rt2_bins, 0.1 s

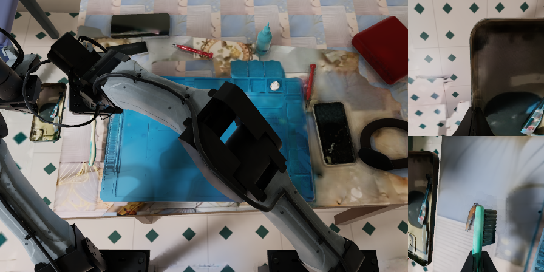R 341 258 35, 22 43 -88, 15 -90 -40, 6. L 353 408 -5, -3 -6 -100, 2 -100 6, 2. Camera 0 8 717, 37 0 -93, 0 -100 0

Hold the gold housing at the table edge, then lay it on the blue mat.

0 128 128 128 128 128 128 255 127 127 128 128 128 128 255
